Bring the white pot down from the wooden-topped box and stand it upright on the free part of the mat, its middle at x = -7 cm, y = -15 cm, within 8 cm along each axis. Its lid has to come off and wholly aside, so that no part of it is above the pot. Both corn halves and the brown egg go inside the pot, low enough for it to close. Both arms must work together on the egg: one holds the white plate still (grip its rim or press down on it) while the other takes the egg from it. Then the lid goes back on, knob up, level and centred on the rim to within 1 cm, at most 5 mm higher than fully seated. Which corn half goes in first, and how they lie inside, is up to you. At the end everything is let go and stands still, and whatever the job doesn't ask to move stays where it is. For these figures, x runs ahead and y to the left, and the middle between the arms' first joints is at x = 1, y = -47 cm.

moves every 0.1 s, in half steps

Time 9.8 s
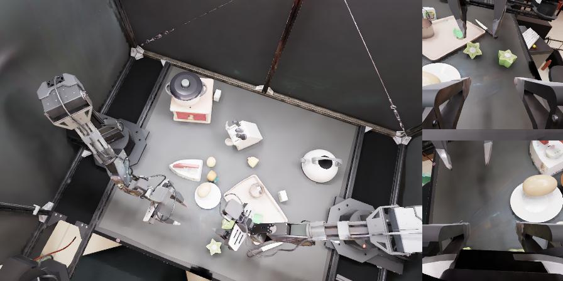C572 R507745255427566519453472416056 L482741261579544457537522590057

R500484500 L500492524496500506500
R500470500 L499484548491498513500
R500458500504506496500 L504464586485494517500
R500450498506510494500 L504456612481492521500
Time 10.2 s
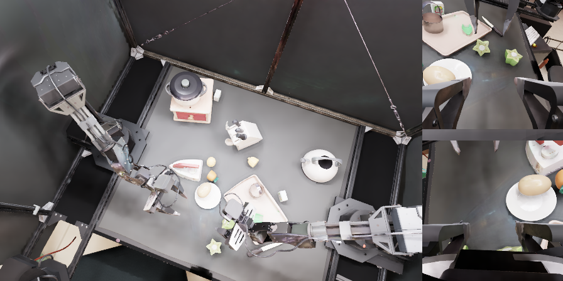C572 R508744256430568521452476416056 L481739268576548456535528590057

R503462492515518485500 L503452630481486519500
R507474483520522476500 L502452638485482517500
R511488481526526470500 L500454636493478515500
R513498483528528468500 L500454634497474512500
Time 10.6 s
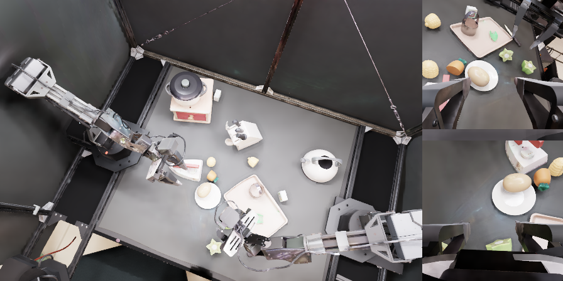C572 R511741256445574538439494421056 L482730292575551458521541589057

R515502485530530468500 L500456636505470516500
R515500487532534468500 L502452638511468519500
R513500485530534472500 L504446642516468529500
R511498487526534474500 L504444642517468539500
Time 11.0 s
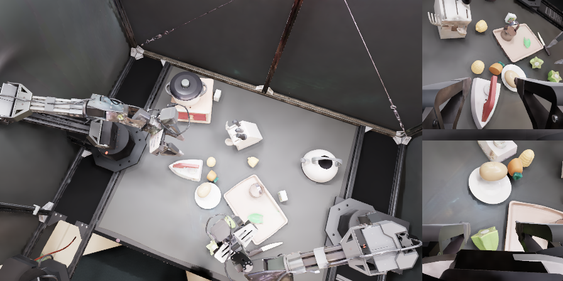C572 R515745256475574562426526438056 L481723319573565478495537593057

R507492487519526485500 L502442644514470549500
R503488492513518491500 L502446644512470557500
R499488492510514495500 L502444646509472566500
R499490490510512495500 L500444644507474568500
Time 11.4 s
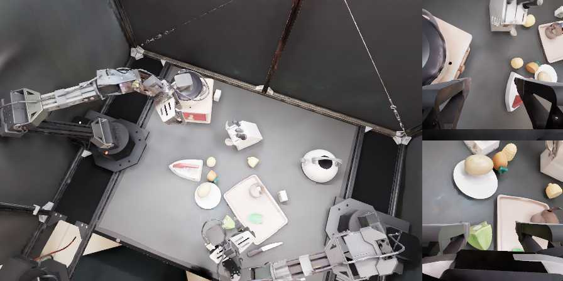C572 R517746256489570571423539450056 L481715344546588494468523592057

R495488490506508500500 L500444644503476568500
R495486490 L500444642503476568500
R493484490500502506500 L499464620500478560500
R491484491500500506500 L497486602502480552500
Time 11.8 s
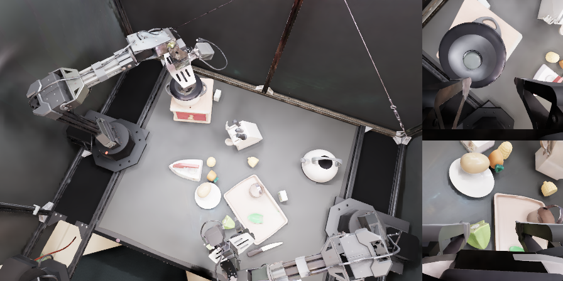C572 R518746255493569572422541453056 L480709367507600497450506586057

R491484491500500506500 L501510564502486528500
R491484491500500506500 L502526534503490510500
R493488492 L505516514504496498500
R496490498 L502506506
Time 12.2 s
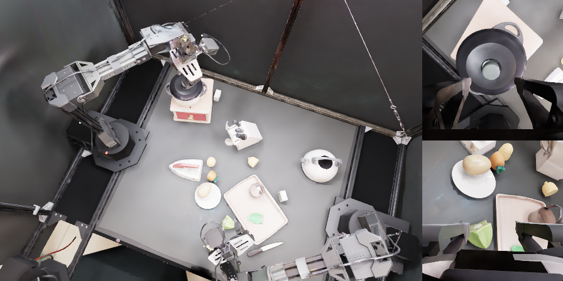C572 R517745254492569572422540453056 L480713373499600498446501584057

R498492500 L502496504
R498494500 L500494502
R500496500 L500494502
R498496500 L500494502
L500492502
R500496500 L500494502
L500494502
L502494500
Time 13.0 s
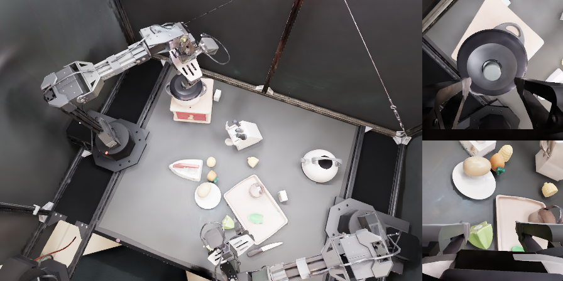C572 R517745254491569572421540453056 L480713373499600498446501584057

L502496500
hold
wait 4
L502518502
L502536504500498500500
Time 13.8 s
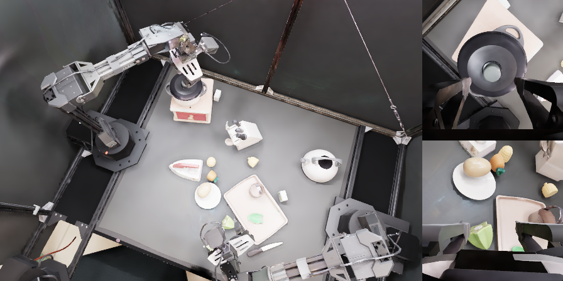C572 R516744254491569572421539453056 L481713374501600499446501584057

L498544502
L498544500
L496534500
L494524498
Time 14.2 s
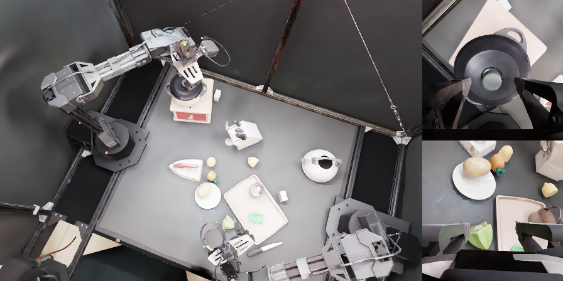C572 R516744254491569572421539453056 L481717374502600500445501584057

L494518498
L496516498
L494516498
L494514498
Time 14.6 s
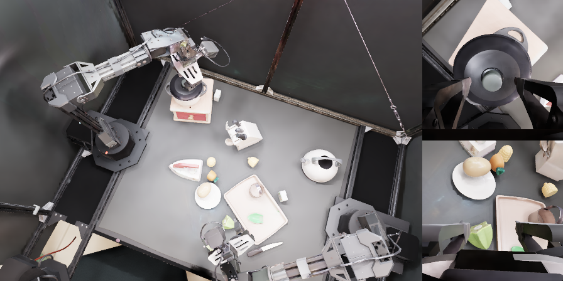C572 R517744254491569572421539453056 L481718374501600500445501584057

L496510498
L498506498
L500504498
hold
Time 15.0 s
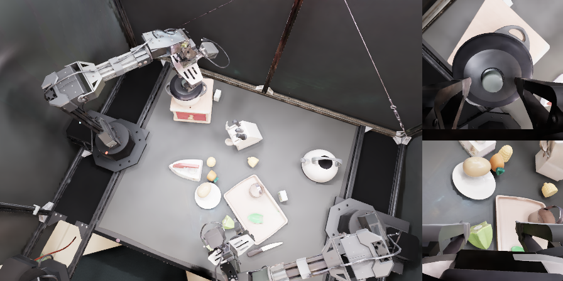C572 R517744254491569572421539453056 L481719374500600499445501583057

hold
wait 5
L500500500500500500460
L500498502500500500460
L500498502502500500472
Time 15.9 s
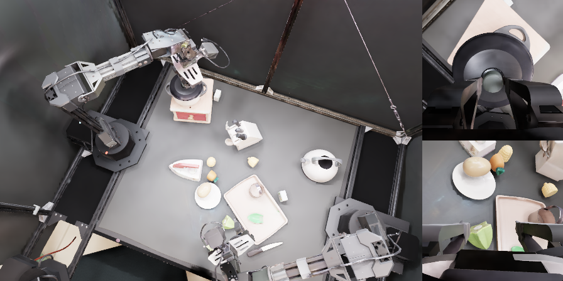C572 R517744254491569572421539453056 L481720374500600499445501583027

L500498500502500500489
L500498500500500500489
L500500500500500500489
L500468500
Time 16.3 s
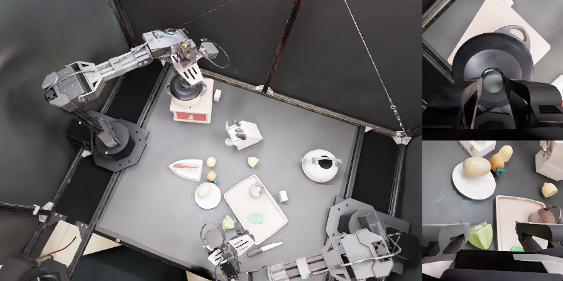C572 R517744254491569572421539453056 L480719374499600499445500583026

L502438496
L522404468500522498490
L542386439502544496490
L561398399502570496490
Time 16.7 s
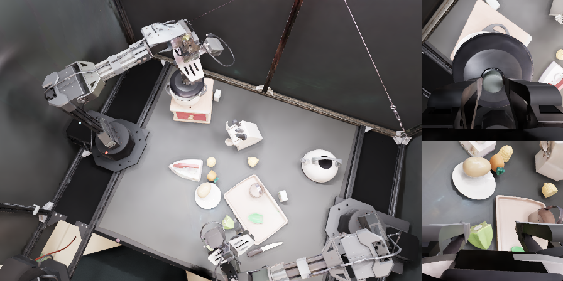C572 R517744254491569572421539453056 L484704368499600500459500591026

L567422377500586498490
L546478364500594500490
L522522362500596498490
L488570383500592498490
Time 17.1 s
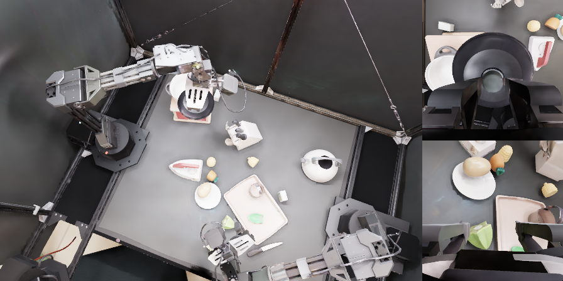C572 R517744254491569572421539453056 L491703345499600500515500599026

L465598398498590498490
L443620434500588498490
L431632459500586498490
L425634485500584498490
